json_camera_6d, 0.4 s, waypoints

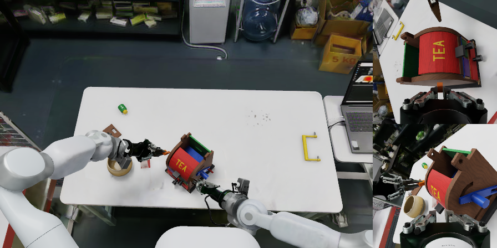R 23 212 1203, -63 -25 74, 70 23 67, 17. L -92 115 1269, 71 13 70, -49 80 34, 10. Camera 1338, -2 -46 -89
{"right": {"position": [0.023, 0.212, 1.203], "rotation": [0.337, -0.941, -0.029, 0.703, 0.231, 0.673], "gripper": 0.017}, "left": {"position": [-0.092, 0.115, 1.269], "rotation": [0.510, 0.585, -0.630, -0.492, 0.800, 0.344], "gripper": 0.010}}

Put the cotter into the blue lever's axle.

{"right": {"position": [0.001, 0.225, 1.204], "rotation": [0.290, -0.952, -0.096, 0.817, 0.194, 0.543], "gripper": 0.018}, "left": {"position": [-0.076, 0.115, 1.282], "rotation": [0.526, 0.564, -0.636, -0.512, 0.808, 0.292], "gripper": 0.000}}
